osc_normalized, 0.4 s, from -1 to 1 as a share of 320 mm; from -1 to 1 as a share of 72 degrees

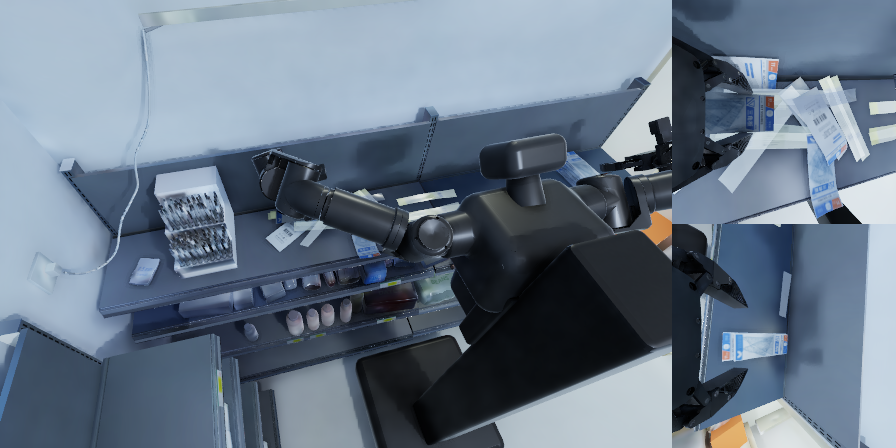R 302 -679 163, 67 2 -74, 6 -100 3, 103. L 452 412 26, 2 -32 -95, -99 10 -5, 75. Camera -367 512 1027, 59 -14 -80, -23 -97 0

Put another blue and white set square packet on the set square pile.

[0.000, 0.000, 0.000, 0.000, 0.000, 0.000, -0.99, -0.092, 0.001, 0.159, 0.000, 0.000, 0.000, -0.21]
